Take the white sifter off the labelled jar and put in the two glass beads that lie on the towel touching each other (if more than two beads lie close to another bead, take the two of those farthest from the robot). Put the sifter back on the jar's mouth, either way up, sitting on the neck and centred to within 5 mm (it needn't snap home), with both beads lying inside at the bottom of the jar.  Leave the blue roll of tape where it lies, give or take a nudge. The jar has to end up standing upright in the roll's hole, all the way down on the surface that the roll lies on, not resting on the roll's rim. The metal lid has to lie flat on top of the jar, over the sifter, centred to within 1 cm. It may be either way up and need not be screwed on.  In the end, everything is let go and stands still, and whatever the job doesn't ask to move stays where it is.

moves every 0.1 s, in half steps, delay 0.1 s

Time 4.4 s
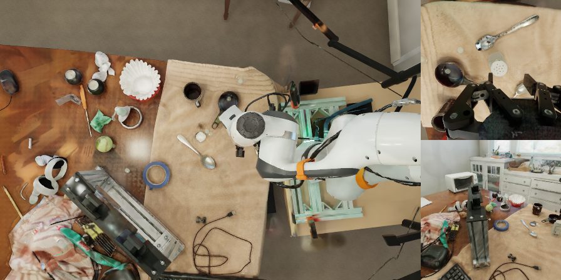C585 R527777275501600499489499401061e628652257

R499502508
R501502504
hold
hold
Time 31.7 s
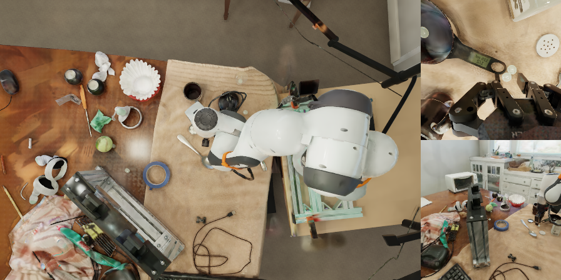C585 R498811287500600501488501401039e566656263

R487512503
R487512503
R488512502
R491510502
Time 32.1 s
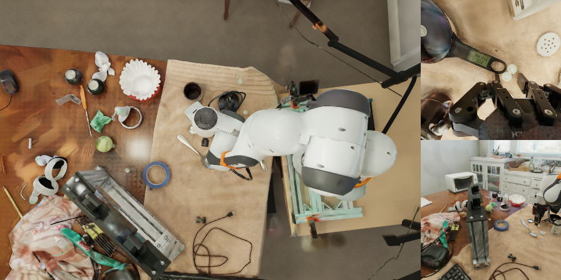C585 R497811287500600500488500401039e565657263

R496508501
hold
hold
R502496499
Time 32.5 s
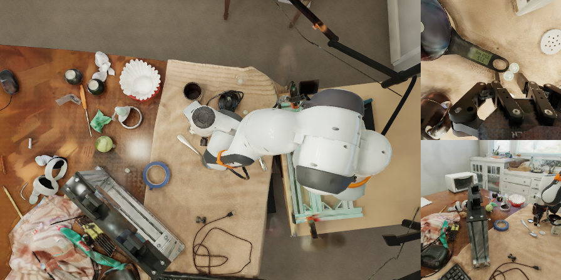C585 R496813287500600500489500401039e563658264

R502496499
R502496499
R502496499
R502496499
R502496499
R502496499
R502496499
R502496499
R502496499
R502496499
R502496499
R504498499
R504498499
R506500498
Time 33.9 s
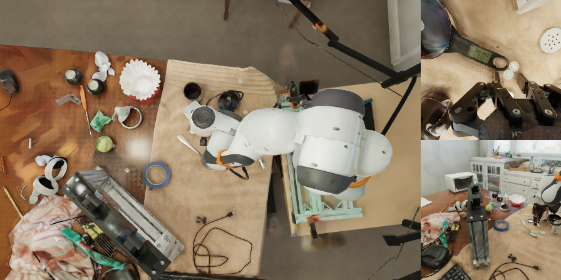C585 R496813287500600500489500401039e563658264

R506500498
R507500499502500499460
R507500499502500499460
R507500499502500499463
R504500499502500499473
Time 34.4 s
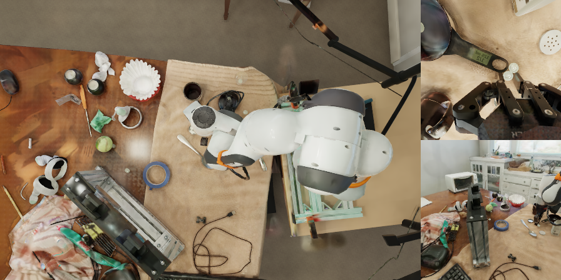C585 R496813287500600499489499401026e563658264

R503500500502500499482
R500500500502500499482
R500470500502500499482
R500440500
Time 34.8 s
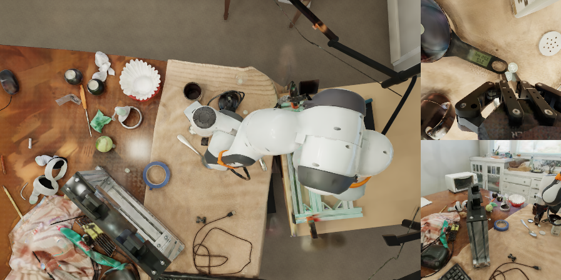C585 R497813287500600499489499401017e565657263

R502400499
R504370499
R523356493
R542356491
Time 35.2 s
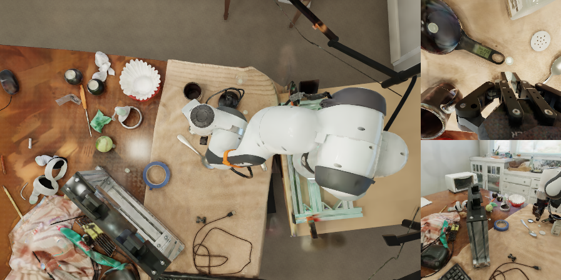C585 R496804287501600500489500401017e571654263

R575376480
R601398474
R614430473
R615452475
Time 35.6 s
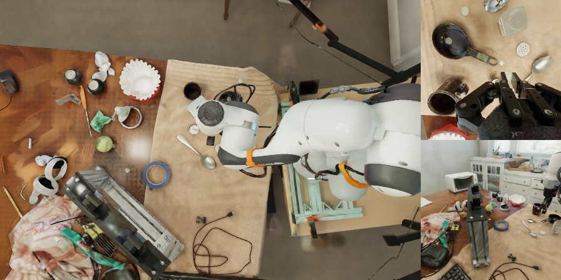C585 R505783284501600500489500401017e596648263

R604468483
R586490487
R567504493
R553514497
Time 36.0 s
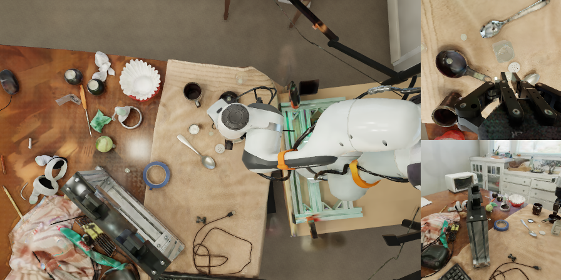C585 R519780280501600498490498401017e615649263

R538516502
R519510507505502503490
R506510510505502503490
R498512513507502505490
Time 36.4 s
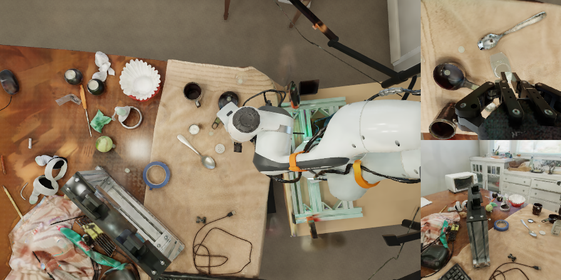C585 R526782278502600498490498401017e622650262

R495516515507502505490
R495518515505502503490
R493520516505502503490
R492522518505502503490
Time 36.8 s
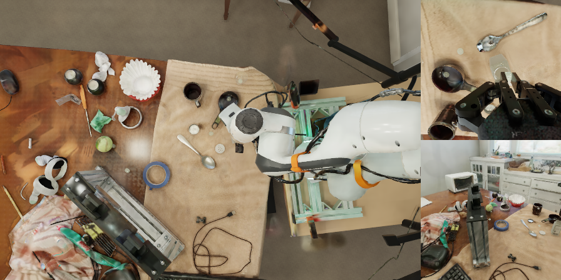C585 R527784278501600498489498401017e622650262

R490520519505502503490
R490516519
R487510519
R487508519
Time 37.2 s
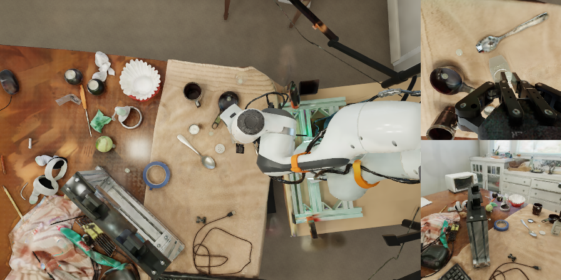C585 R528786278501600498489498401017e621650262

R487506519
R487506519
R490506516
R492504512
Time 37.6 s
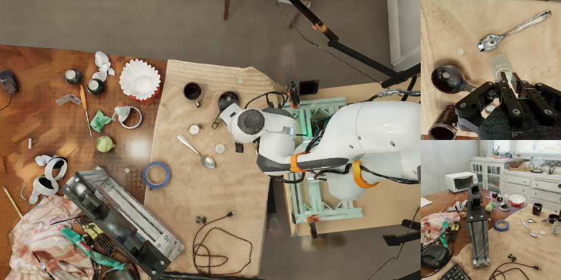C585 R527786279500600499489499401017e620649262

R492502506
R493498504
R494496502
R497496503
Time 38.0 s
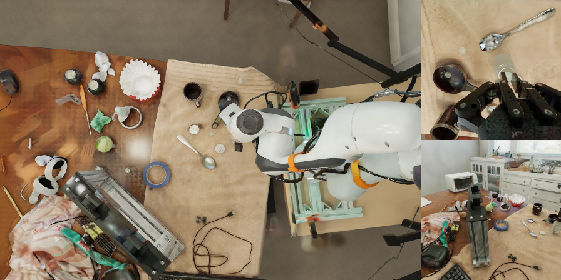C585 R527787280500600500489500401017e618649262

hold
hold
hold
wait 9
R502498499499500498522
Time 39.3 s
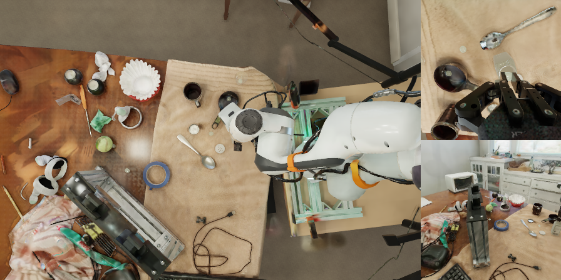C585 R526787280500600500489500401017e618649262

R502498499499500498522
R500498500500500500522
R499496498500500500514
R483482501500486500505
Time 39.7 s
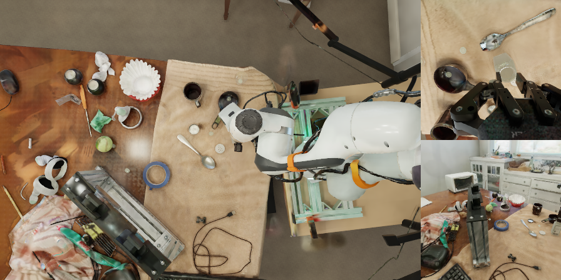C585 R526787280500600500489500401037e618649262

R469466503500474500500
R451470505500460500500
R440482504498450501500
R436500502497444500500
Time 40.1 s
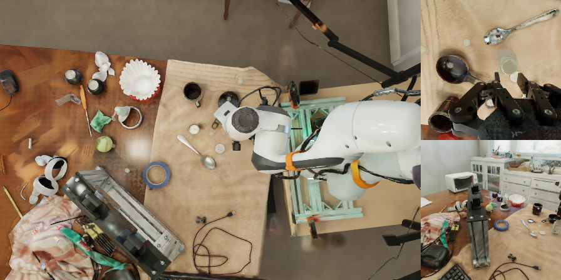C585 R523783282500600501500501400039e617649262

R433518502497442497500
R429532503499442496500
R423542502499442496500
R419556501499442498500
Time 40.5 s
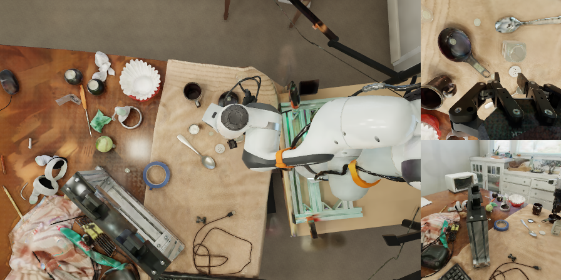C585 R515782283500600501527501404039e610648264

R416568503497442500500
R426580503498452501500
R437582504500462500500
R449578502500472500500
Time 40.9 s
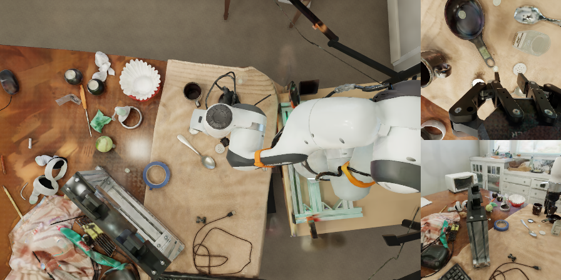C585 R507789284501600500551500414039e595648265

R457568500501478502500
R466550500500486503500
R472542498501490504500
R476536497500494506500
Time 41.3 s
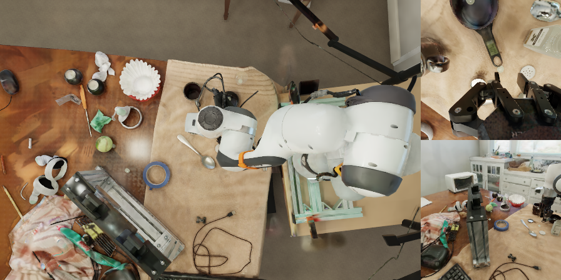C585 R503797284503600501560499420039e583650263

R479534494500496506500
R481534493498496504500
R482534492500496506500
R481534490500496506500
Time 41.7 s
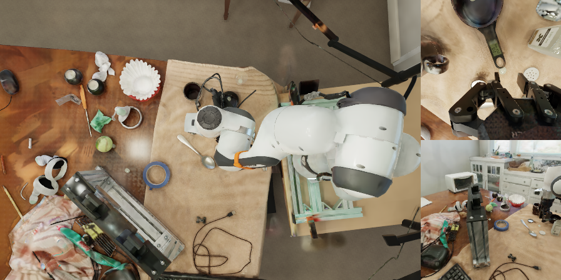C585 R503800285502600500561499421039e579651262

R482532492501496504500
R482526492
R482520492
R482516492
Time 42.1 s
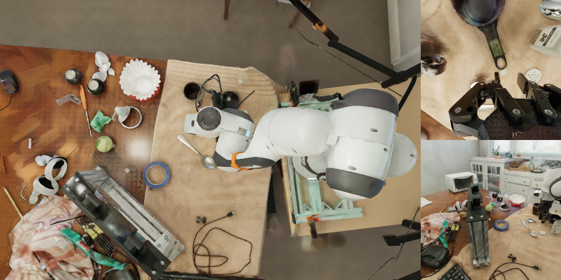C585 R502803285503600500562499421039e576652262

R484514490500498506500
R485514492500498506500
R485514492500498506500
R489512493
